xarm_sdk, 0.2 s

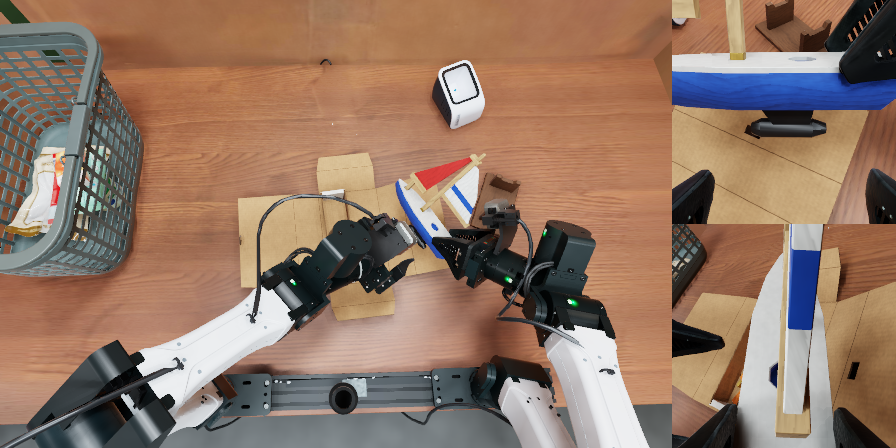R 249 -168 146, 58 68 -45, 43 -73 -53, 44. L 242 -79 138, 42 -74 -53, -87 -50 1, 69. Camera 60 30 793, 33 -1 -95, -3 -100 0
right.set_servo_cartesian([248.9, -168.4, 145.8, -130.5, -45.8, -9.1])
right.set_gripper_position(387)
left.set_servo_cartesian([241.9, -79.1, 138.4, 179.2, -58.0, -59.4])
left.set_gripper_position(602)

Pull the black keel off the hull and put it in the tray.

right.set_servo_cartesian([248.9, -168.4, 145.8, -130.5, -45.7, -9.2])
right.set_gripper_position(0)
left.set_servo_cartesian([243.8, -82.9, 135.4, 179.9, -58.3, -59.5])
left.set_gripper_position(613)
